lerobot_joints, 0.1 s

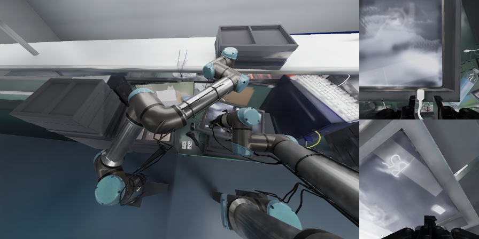R joints 91 -94 138 -159 -71 -35, 443 -121 392, 38 33 -86, -66 76 0, 1. L joints 43 -37 37 -90 -90 -32, 666 -165 417, 0 0 -100, 25 97 0, 28. Camera 62 -12 1033, 51 14 -85, 13 -99 -9
{"right_j1.pos": 91.3, "right_j2.pos": -93.6, "right_j3.pos": 138.0, "right_j4.pos": -158.6, "right_j5.pos": -71.2, "right_j6.pos": -35.3, "right_grip.pos": 1, "left_j1.pos": 43.2, "left_j2.pos": -36.8, "left_j3.pos": 37.1, "left_j4.pos": -90.3, "left_j5.pos": -90.2, "left_j6.pos": -32.3, "left_grip.pos": 32}

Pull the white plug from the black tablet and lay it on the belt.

{"right_j1.pos": 91.3, "right_j2.pos": -93.6, "right_j3.pos": 138.0, "right_j4.pos": -158.7, "right_j5.pos": -71.2, "right_j6.pos": -35.3, "right_grip.pos": 0, "left_j1.pos": 43.2, "left_j2.pos": -36.6, "left_j3.pos": 37.1, "left_j4.pos": -90.4, "left_j5.pos": -90.2, "left_j6.pos": -32.2, "left_grip.pos": 31}
